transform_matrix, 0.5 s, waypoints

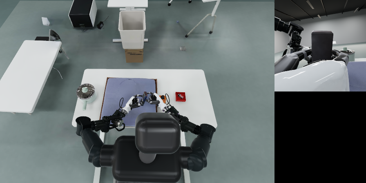R 436 0 227, -17 95 25, 97 20 -11, 41, tips 9 149 166, 7 205 172, -6 152 121, -27 157 118, -48 161 114. L 429 25 207, 19 -94 29, 98 16 -10, 42, tips 38 120 189, 41 177 195, 43 128 145, 61 132 143, 79 133 137. Camera -109 29 1241, 50 3 -86, 4 -100 -1
right matrix: 0.157 0.973 -0.168 0.436 -0.223 0.201 0.954 0.000 0.962 -0.112 0.249 0.227; gripper: 0.041; thumb: 0.009 0.149 0.166; index: 0.007 0.205 0.172; middle: -0.006 0.152 0.121; ring: -0.027 0.157 0.118; little: -0.048 0.161 0.114
left matrix: -0.052 0.981 0.186 0.429 -0.300 0.162 -0.940 0.025 -0.953 -0.105 0.286 0.207; gripper: 0.042; thumb: 0.038 0.120 0.189; index: 0.041 0.177 0.195; middle: 0.043 0.128 0.145; ring: 0.061 0.132 0.143; little: 0.079 0.133 0.137

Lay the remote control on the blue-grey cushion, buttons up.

right matrix: 0.156 0.972 -0.174 0.438 -0.224 0.206 0.952 -0.017 0.962 -0.110 0.250 0.222; gripper: 0.058; thumb: 0.009 0.148 0.167; index: 0.008 0.212 0.172
left matrix: -0.051 0.981 0.189 0.431 -0.292 0.166 -0.942 0.027 -0.955 -0.103 0.278 0.205; gripper: 0.000
